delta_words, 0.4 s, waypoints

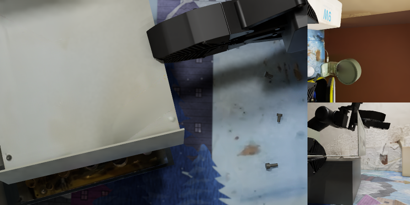R -20 760 183, -97 -1 -26, 0 100 -1, 2. L -266 641 298, 8 28 96, 100 0 -9, 94. Camera 854, -4 98 17, 100 4 0

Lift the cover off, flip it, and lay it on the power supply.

R down 8 close 2
